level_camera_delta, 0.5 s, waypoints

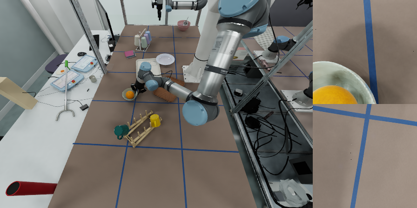R 32 686 1870, -3 100 4, -13 -4 99, 87. L -175 822 698, -33 94 5, 93 33 -14, 23. Camera 914, -1 82 57, 100 1 0

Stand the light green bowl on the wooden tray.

L490537511500500500499
